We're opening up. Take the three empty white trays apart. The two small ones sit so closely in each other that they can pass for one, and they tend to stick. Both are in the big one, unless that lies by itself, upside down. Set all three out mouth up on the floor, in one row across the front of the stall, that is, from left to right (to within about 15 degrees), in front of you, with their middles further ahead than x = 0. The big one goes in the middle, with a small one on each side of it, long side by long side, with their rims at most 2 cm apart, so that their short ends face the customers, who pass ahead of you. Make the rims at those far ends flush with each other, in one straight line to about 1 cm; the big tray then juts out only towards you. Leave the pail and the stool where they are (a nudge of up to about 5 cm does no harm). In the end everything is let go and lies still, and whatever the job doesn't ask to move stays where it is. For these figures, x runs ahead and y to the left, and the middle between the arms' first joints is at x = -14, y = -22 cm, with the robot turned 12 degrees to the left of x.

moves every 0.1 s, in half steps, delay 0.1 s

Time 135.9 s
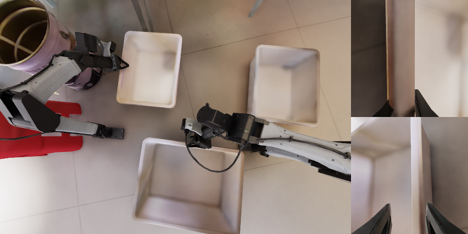C583 R505633235440570461512556582040 L420651341549580535586449494016

R502526499502500495500
R499510503
R501504502
hold
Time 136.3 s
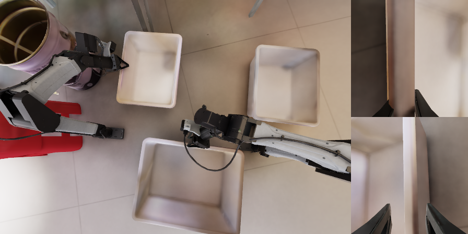C583 R505638235442572461513555582040 L420651341549580535586449494016

hold
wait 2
R498516486500500500495 L503504501498502501490
R496532474500500500495 L503506501494502502490
R500530474 L503504501495502504490
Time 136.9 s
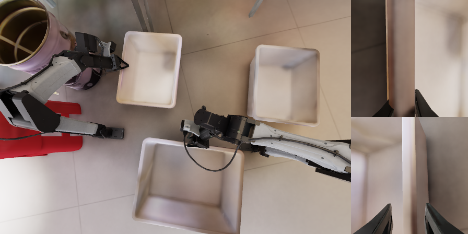C583 R505640234442572461511554583036 L420650341549580534586450494016

R502526478496504495500 L504510505497504503490
R500522483 L503518503495504504490
R501524480 L503524501493504505490
R501516487 L503526501493504505490
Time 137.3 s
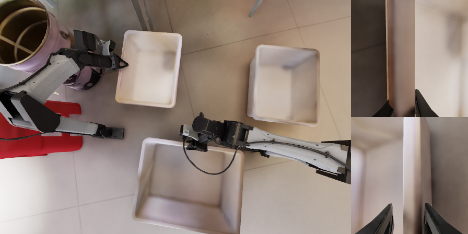C583 R504645229443572461511554583035 L420649341549580534586450494016

R501512491 L502528504495502504490
R499510492 L502532504493502505490
R500514489 L503536503493502505490
R500514489 L502536504493502505490
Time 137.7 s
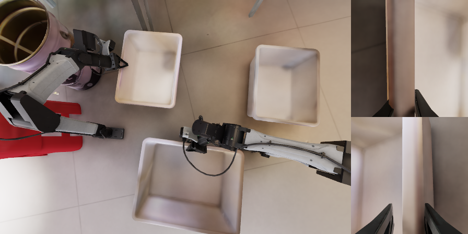C583 R504648227443572461511554583035 L420648341549580534586450494016

R499510492 L501538502493502505490
R500506496 L502542504493502505490
L501546502493502503490
L501546502493502503490
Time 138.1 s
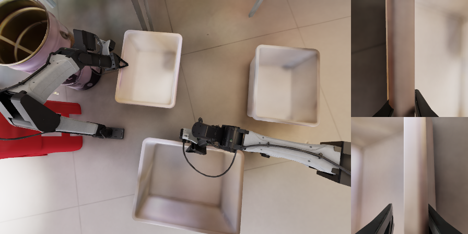C583 R504649226443572461511554583035 L420648341549580534586450493016

L501546497491502504490
L502546495491502504490
L502546495491502504490
L501546493491502504490
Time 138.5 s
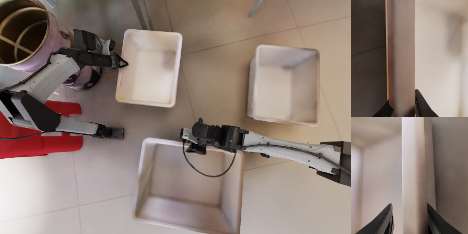C583 R504649226443572461512555583035 L420648342549580535586450493016

L501546493489502505490
L500542489489502505490
L498530490493502503490
L500518489
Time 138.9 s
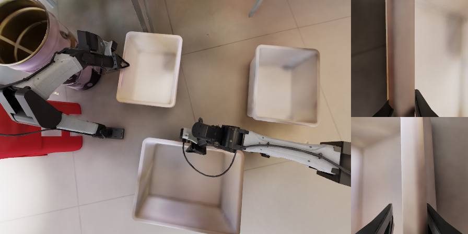C583 R504649226443572461513555582035 L420652342548581533587451494016

L501510493
L500508496
L501506497
L501504497
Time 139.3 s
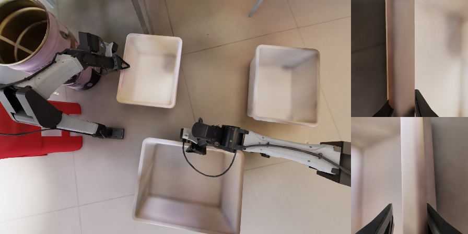C583 R504649226443572461513555582035 L420654342548582532587451495016

L501504497
L499504498
L499504498
L499504498
L499504498
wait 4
R500500500500500500465 L499504498
R500500500500500500465 L501506497
R500496496496498502484 L501508497
R501494491492498501485 L501510497
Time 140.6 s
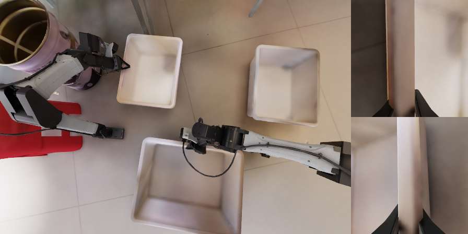C583 R504650227442574464513552585016 L421654342549581531587450494016

R501494491492498501485 L502508499
R501494491492498501485 L500506500
R501494491494498500490 L500504500
R501494491494498500490 L498504501
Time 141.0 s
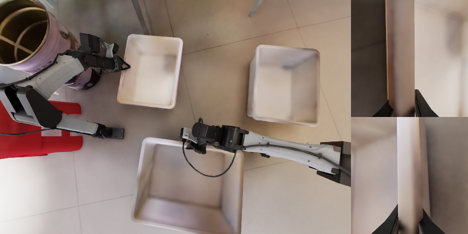C583 R504650227442574464513552585016 L421654341550581531586450494016

R501494491494498500490 L498504501
R501494491494498500490 L498504501
R501496491494498500490 L498504501
R501496491494498500490 L498504501
R501496491494498500490 L498504501
R501496493 L498504501
R500494496 L496504502
R499496498 L496504500
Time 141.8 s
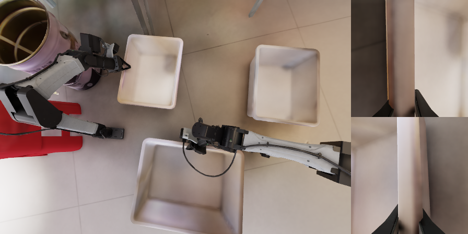C583 R504650227443573462513554583016 L421654341550581531586450494016

R500496500 L496504500
R498496501 L496504500
R499496503 L496504500
R499496503
R499496503
R499496503
R499496503
R499496503
R499496503
R499480503500500500490 L498502501499500503525
R498466501498500501490 L498502501499500503525
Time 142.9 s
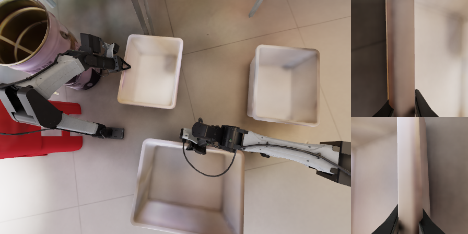C583 R504650226443572461513555583016 L421655341549581531587450494018

R496452502497500503490 L498500501500500500519
R494448500496500506490 L499492503
R492446501495500509490 L501492502
R488450503497502510490 L501490502
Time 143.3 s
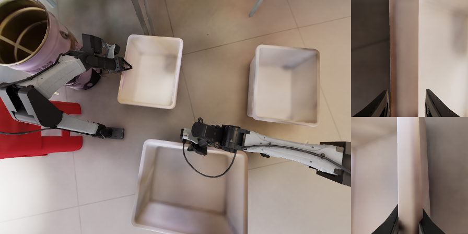C583 R506648225446574459515555582016 L421656341547583531588453494040

R486446503498502512490 L503490501
R484442504499502513490 L503490501
R484438504497500514490 L503490501
R483434505498500516490 L503492501
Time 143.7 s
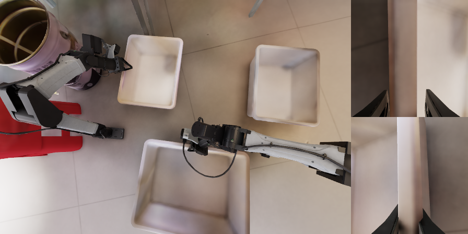C583 R507647225448574458516557581016 L421656341547583530588452494040

R483430505499500518490 L501492502
R481436506499500518490 L499494503
R483440505500500517490 L499494503
R483444505500500517490 L499494503
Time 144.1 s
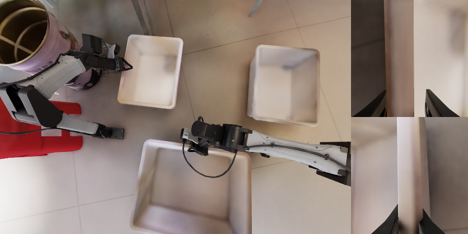C583 R506645225448574457517558580016 L422656341548582530587451494040

R483446505502500516490 L499494503
R484448504502500516490 L499494503
R483448505502500516490 L497494503
R486454503502500516490 L499494503
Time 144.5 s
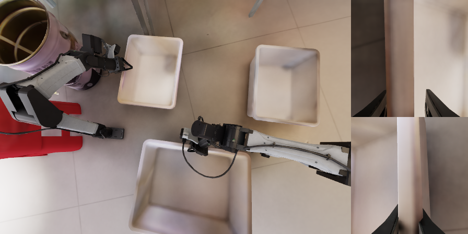C583 R506644225447573457516558580016 L422656341548582530587451494040

R491464504501500513490 L499494503
R494480502501500508490 L501494502
R496492502 L501494502
L501496502
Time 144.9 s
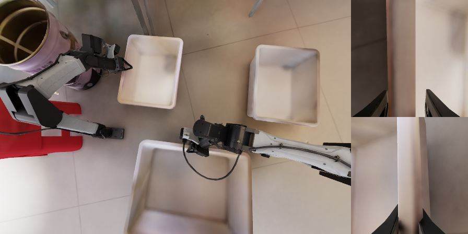C583 R504638225443570457512559580016 L421656341548582530587451494040

L501494502
L501496502
L501496502
hold
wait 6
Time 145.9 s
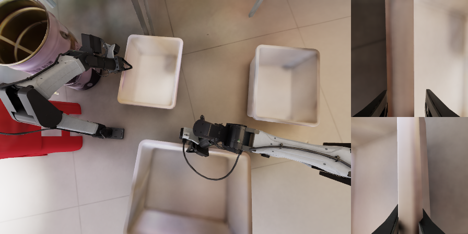C583 R504638226442570458512558580016 L421655341548582530587451494040

hold
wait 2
R504458505504502498490 L484474504
R508414510508504499490 L467450505
R507376517514506503490 L457426505
